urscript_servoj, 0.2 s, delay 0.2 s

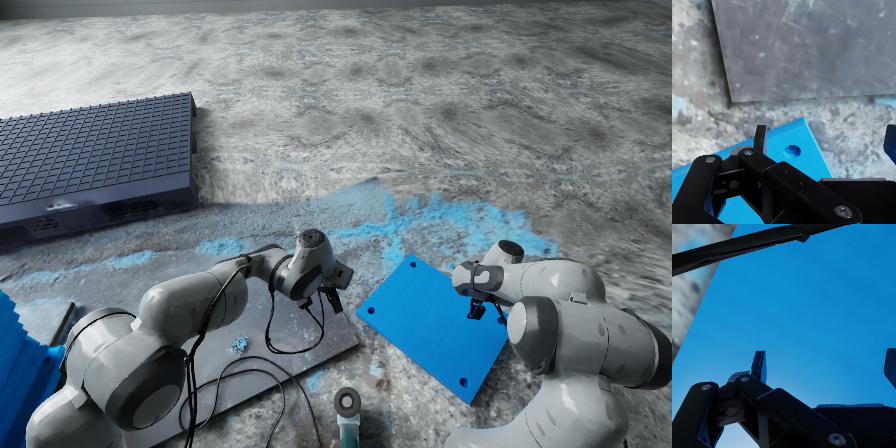R joints -30 16 12 -132 1 148 -96, 508 -532 80, 2 7 -100, -98 21 0, 88. L joints -32 21 -9 -108 0 136 31, 498 -54 185, 6 -13 -99, 94 34 2, 88. Camera -47 -65 1133, 68 -1 -73, -3 -100 -2
servoj([-0.5163, 0.2820, 0.2134, -2.2999, 0.0146, 2.5761, -1.6682]) # right
rq_move(0) # right
servoj([-0.5575, 0.3645, -0.1576, -1.8868, -0.0015, 2.3727, 0.5418]) # left
rq_move(0) # left

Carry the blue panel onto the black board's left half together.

servoj([-0.5898, 0.3087, 0.1904, -2.2584, 0.0129, 2.5504, -1.8451]) # right
servoj([-0.5790, 0.5466, -0.1771, -1.6658, 0.0239, 2.2912, 0.6080]) # left
